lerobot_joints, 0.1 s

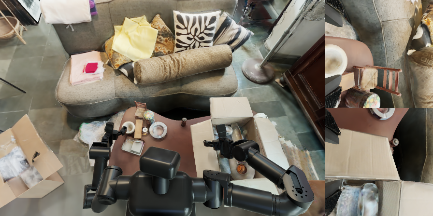R joints -34 -116 47 -146 -120 28 -28, 314 -327 354, 46 9 -89, 19 -98 0, 67. L joints 16 24 15 -123 20 50 -12, 461 349 215, 80 -11 -59, -16 -99 -3, 82. Camera -32 -10 1491, 45 2 -89, 3 -100 0
{"right_j1.pos": -34.2, "right_j2.pos": -115.9, "right_j3.pos": 47.0, "right_j4.pos": -145.9, "right_j5.pos": -120.0, "right_j6.pos": 28.4, "right_j7.pos": -28.5, "right_grip.pos": 81, "left_j1.pos": 15.5, "left_j2.pos": 24.2, "left_j3.pos": 15.0, "left_j4.pos": -123.1, "left_j5.pos": 20.2, "left_j6.pos": 50.4, "left_j7.pos": -12.1, "left_grip.pos": 100}

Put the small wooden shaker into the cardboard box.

{"right_j1.pos": -30.2, "right_j2.pos": -105.2, "right_j3.pos": 40.5, "right_j4.pos": -144.3, "right_j5.pos": -128.4, "right_j6.pos": 28.4, "right_j7.pos": -43.6, "right_grip.pos": 80, "left_j1.pos": 15.5, "left_j2.pos": 24.2, "left_j3.pos": 15.0, "left_j4.pos": -123.1, "left_j5.pos": 20.2, "left_j6.pos": 50.4, "left_j7.pos": -12.1, "left_grip.pos": 100}
